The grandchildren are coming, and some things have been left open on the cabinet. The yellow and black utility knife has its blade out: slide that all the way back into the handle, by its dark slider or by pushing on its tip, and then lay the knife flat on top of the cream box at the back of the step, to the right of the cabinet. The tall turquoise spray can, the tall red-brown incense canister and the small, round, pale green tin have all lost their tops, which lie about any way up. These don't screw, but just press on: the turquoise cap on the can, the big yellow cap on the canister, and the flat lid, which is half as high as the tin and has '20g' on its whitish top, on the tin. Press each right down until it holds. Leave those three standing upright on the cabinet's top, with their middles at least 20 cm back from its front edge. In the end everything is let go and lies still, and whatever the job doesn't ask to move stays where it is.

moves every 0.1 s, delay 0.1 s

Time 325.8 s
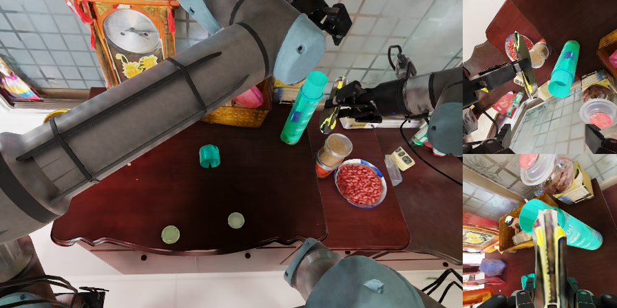C559 R579641372443575535575564485041 L560602384556579524431530565087

R592552589468531496490
R572544570475525497490
R575555573475527496490
R577566576475529495490
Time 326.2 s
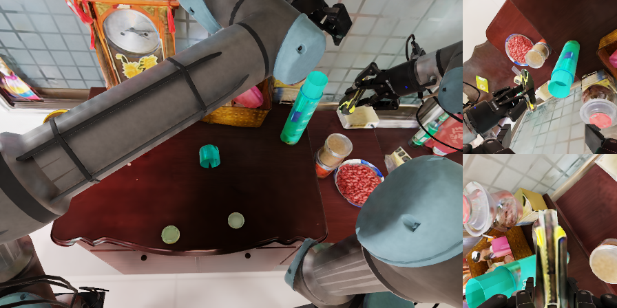C559 R599651390452583527569555453041 L560602384556579524431530565087

R561555560480523496490
R567569566479526494490
R571581568479529493490
R556567554483523494490
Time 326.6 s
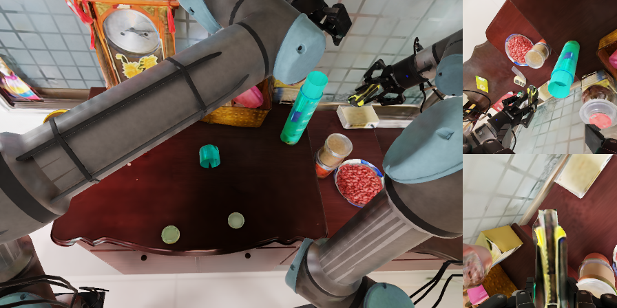C559 R616665406460589521558542430041 L560602384556579524430530565087

R561579557482526493490
R561588557482527493490
R563598558482530492490
R549580545486524493490
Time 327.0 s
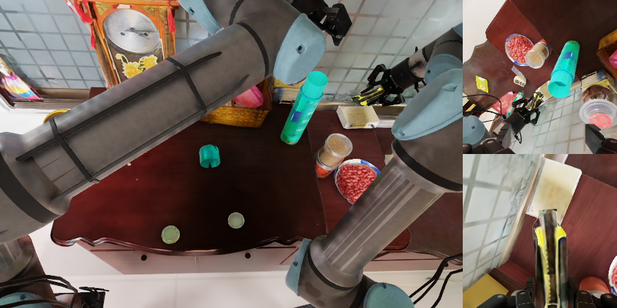C559 R632683419468594514542528414041 L560602384556579524430530565087

R546582541487523493490
R541579535489522493490
R538577532490521493490
R532570527491518493490
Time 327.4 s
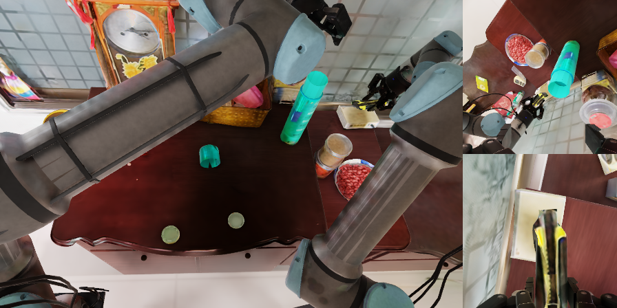C559 R644703429476597509525515404041 L560602384556579524430530565087

R524555520493514495490
R515537512495509496490
R508522507497505498490
R504512503499503499490
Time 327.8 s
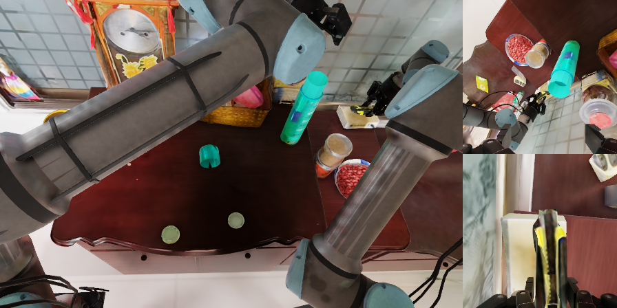C559 R651717434481598505513508401041 L560602385556579524430530565087

R502506502
R501504501
R500503500
R500502500
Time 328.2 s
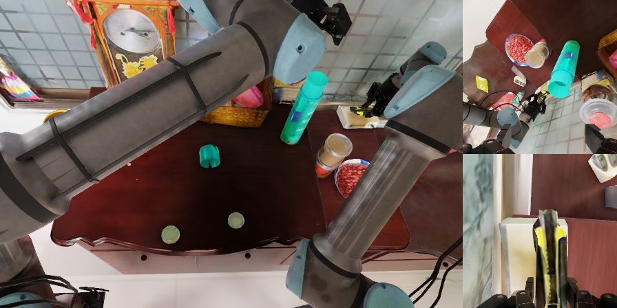C559 R652719435482598505511507401041 L560602385556579524430530565087

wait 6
R499504502
R499508505
R499513506
R500516507
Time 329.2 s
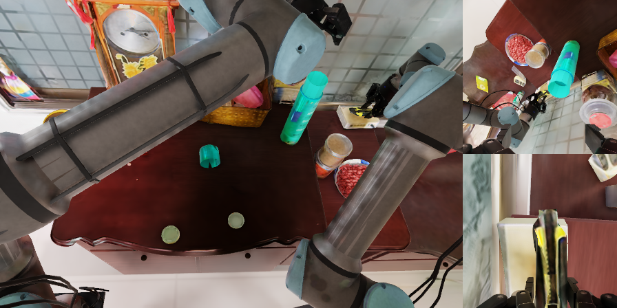C559 R652720435481598505511507401041 L560601385556579524430530565087

R500515506
R500514504
R500511503
R500508502
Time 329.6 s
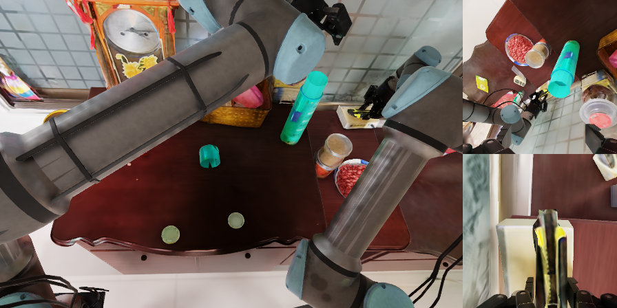C559 R652724436481598505511507401041 L560601385556579524430530565087

R500505502500500500515
R500503502500500500515
R500502501500500500515
R500501502500500500515
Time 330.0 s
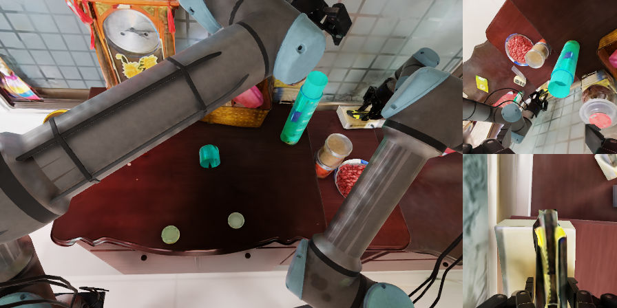C559 R652726436481598505511507401041 L560601385556579524430530565087

R500500501500500499515
hold
R502488500
R504475500
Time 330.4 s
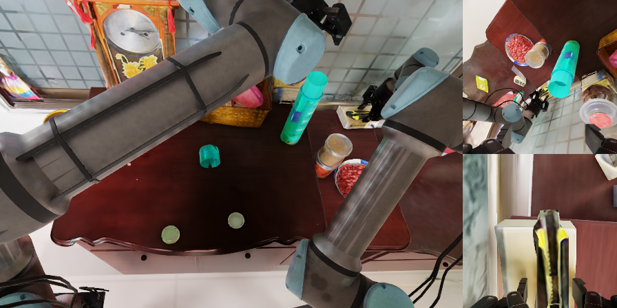C559 R652726437482598505511507401056 L560601385556579524430530565087

R506456493500500500515
R507438488500500500515
R507439481500500500532
R506444477500500500532
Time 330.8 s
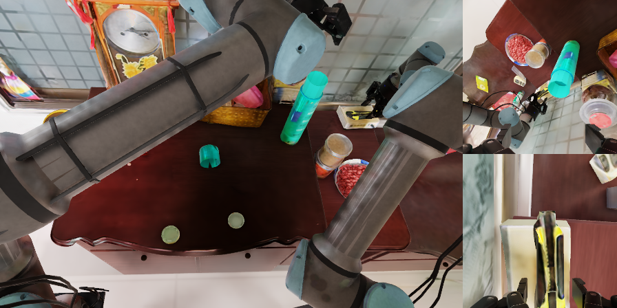C559 R652718436482598505511507401060 L560601385556579524430530565087

R504461480500500500523
R502475485500500500517
R502486490500500500508
R501492494
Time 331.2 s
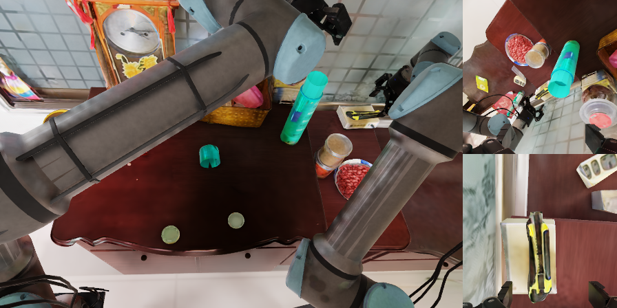C559 R653708431482598505511507401088 L560601385556579524430530565087

R501495497
R501497498
hold
hold
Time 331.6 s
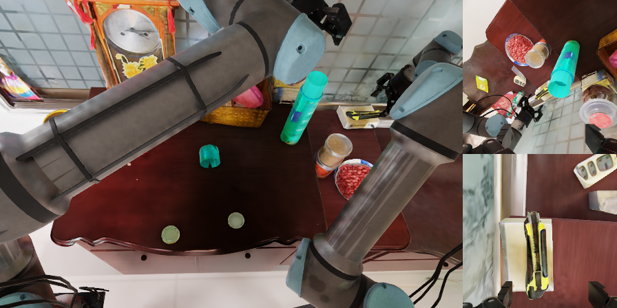C559 R653706430482598505511507401088 L560602385556579524430530565087

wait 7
L501506498
L504525490499502503500
L507552478497503507500
L508584462495506511500
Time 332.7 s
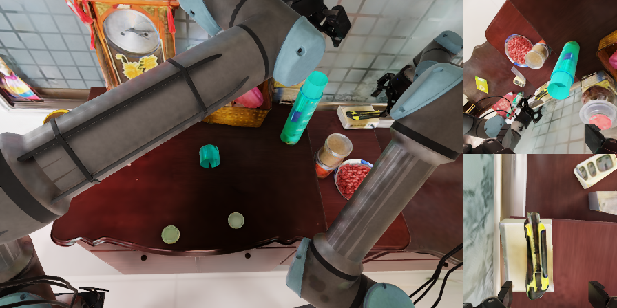C559 R654706430482598505511507401088 L560604384556580523430530565087

L506615445494508516500
L503597452495507514500
L497616439494509517500
L486631426493511520500
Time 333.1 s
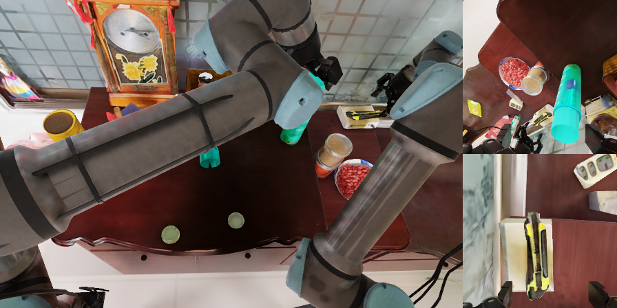C559 R654706430482598505511507401088 L562627374547586517431525568087

L486607438495509516500
L474622425494511519500
L478589443496508514500
L464604431496510517500
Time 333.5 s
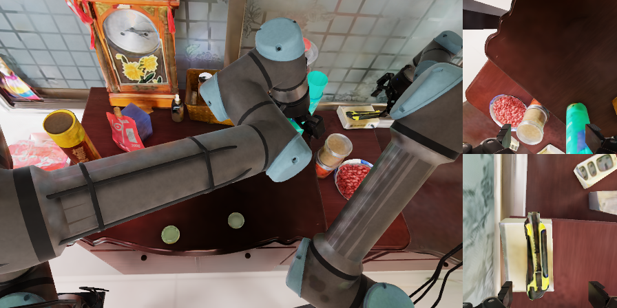C559 R654706430482598505511507401088 L558655358535593509433518572087

L450615421496511520500
L456593434496509517500
L443599428496511519500
L435594428497511519500
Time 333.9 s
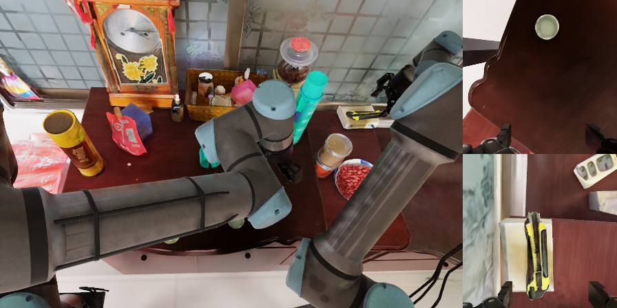C559 R654706430482598505511507401088 L548681341521598504437510577087

L446572444498509515500
L443568446498509514500
L446557454498508512500
L455545463498507510500
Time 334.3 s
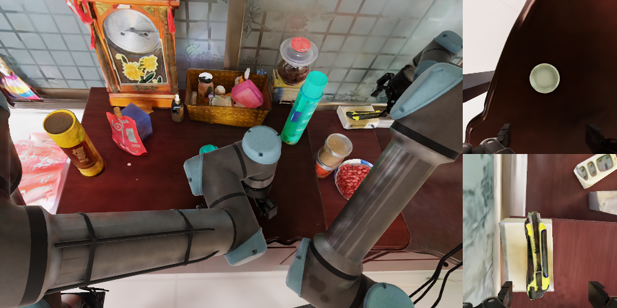C559 R654706430482598505511507401088 L534700327507600501443503582087

L468531474499505507500
L480518484500503504500
L490509491
L495503496
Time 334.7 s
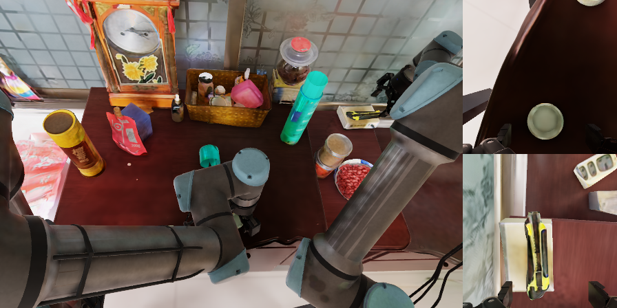C559 R654706430482598505511507401088 L524709320500600500446500584087

L498501498
hold
hold
hold
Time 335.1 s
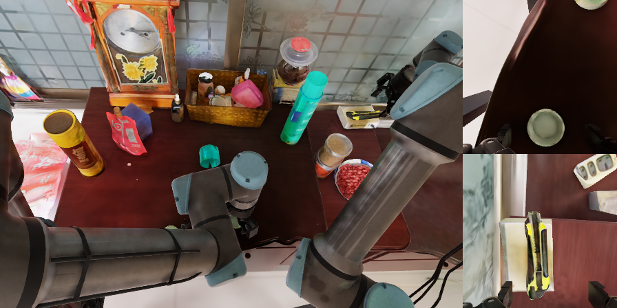C559 R654706430482598505511507401088 L523710320500600500447500585087

hold
hold
L501504500500500500483
L502508500499500500483
L502509500499500500481
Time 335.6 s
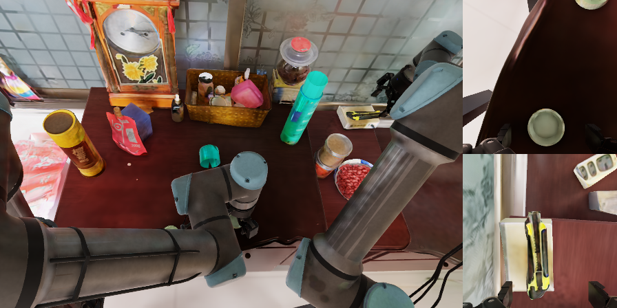C559 R654706430482598505511507401088 L524710319500600500447500585087

L501510500
L500509500500500501494
L500508500
L499506500500500501485
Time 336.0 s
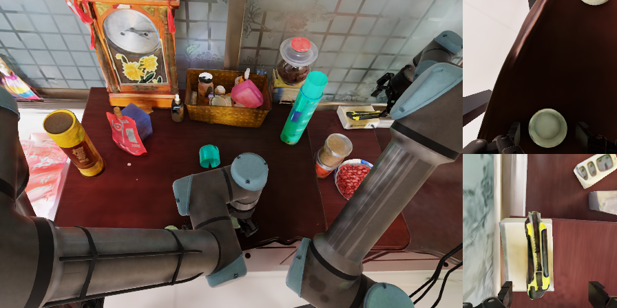C559 R654706430482598505511507401088 L524712319500600500447500585069

L499505500500500500485
L500503500500500500485
L500502500
L500502500500500500460
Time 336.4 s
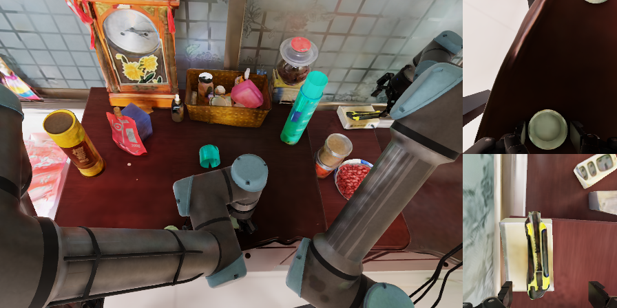C559 R654706430482598505511507401088 L524713319500600500447500585056

L499502500500500500460
L499501500500500500460
L499501500500500500460
L499500500500500500460
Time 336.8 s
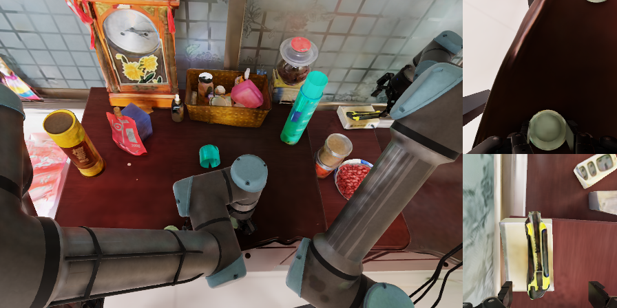C559 R654706430482598505511507401088 L524713319500600500447500585046

L499500500500500501460
L500487500500500500460
L500474500500500498490
L503459502502499491490
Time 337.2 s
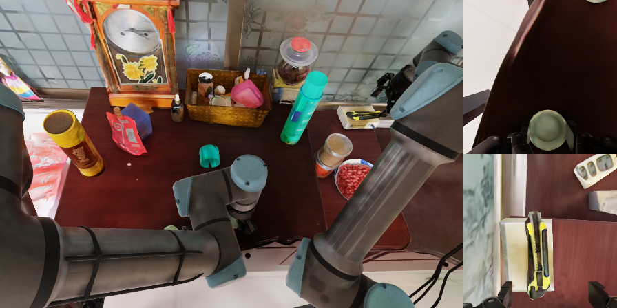C559 R654706430482598505511507401088 L524713319500600500447500585046

L507448504503498482490
L508444505505497476490
L508443506506496472490
L508443506506495469490
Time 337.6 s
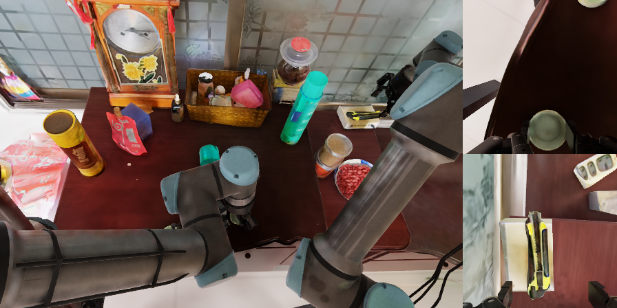C559 R654706430482598505511507401088 L525702320512599502446505584046

L508443506506495468490
L508443506506495468490
L508442506507496468490
L508442507507496468490
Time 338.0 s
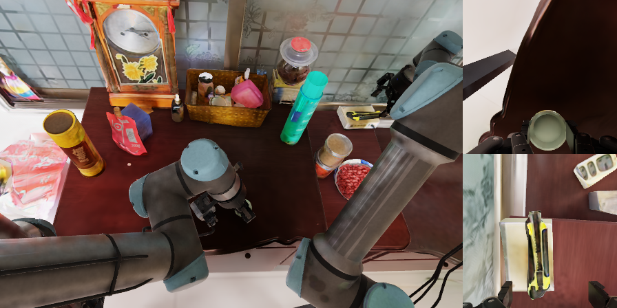C559 R654706430482598505511507401088 L527689321537593507445515582046

L508442507507496468490
L507442507507496467490
L507442506507496467490
L507442506507496467490
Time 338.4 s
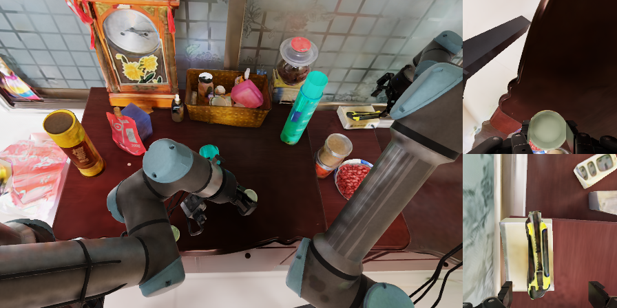C559 R654706430482598505511507401088 L530676323560579513448526581046

L507442506507495468490
L507442506506495468490
L506442506506495468490
L506442506506496468490
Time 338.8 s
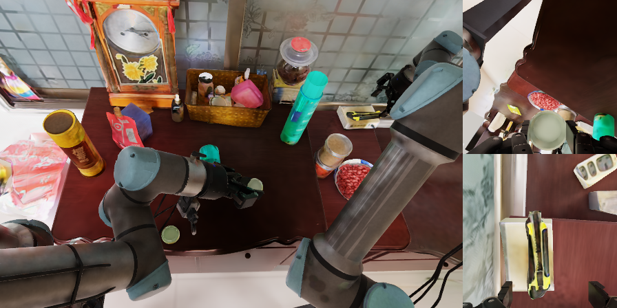C559 R654706430482598505511507401088 L532662324578559519453535581046

L506442506507496468490
L506442506507496468490
L505443506507496468490
L505447506506496470490
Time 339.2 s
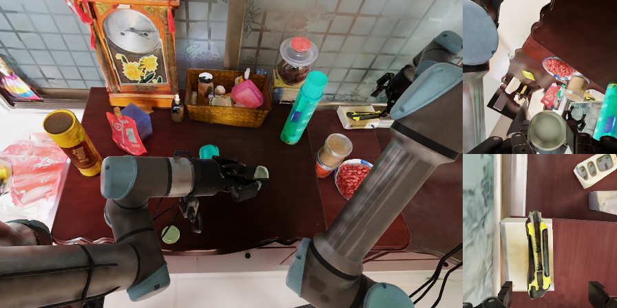C559 R654706430482598505511507401088 L534648326590536524461543581046

L504450505506496472490
L504456504505497475490
L504459504505497477490
L503470503503498483490
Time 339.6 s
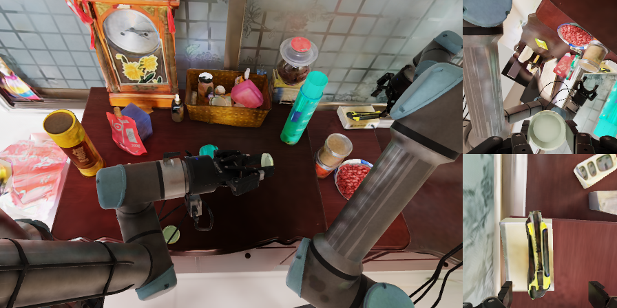C559 R654706430482598505511507401088 L535637327595512528469548582046

L502480502502499489490
L501488501501499494490
L501494500501500497490
L501496500
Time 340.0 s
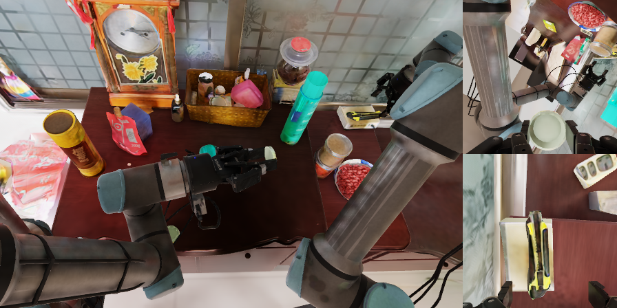C559 R654706430482598505511507401088 L535631327596501529474550583046

L501498500
L501498500
hold
hold
